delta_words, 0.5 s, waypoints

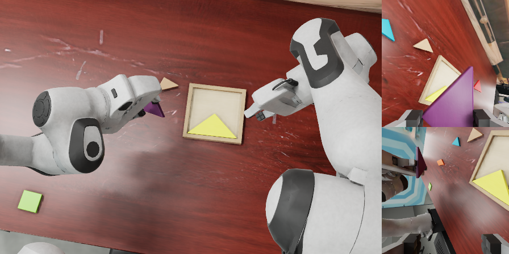R 151 1033 395, -78 52 -35, 47 85 22, 60. L -104 1053 424, 66 69 30, 63 -73 27, 47. Camera 1226, 0 94 33, 100 0 0

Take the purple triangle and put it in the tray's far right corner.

R left 77 up 17 near 37 tipnear 4 cw 17 tipleft 14 L right 40 up 28 near 46 tipaway 5 cw 17 tipright 22 close 6
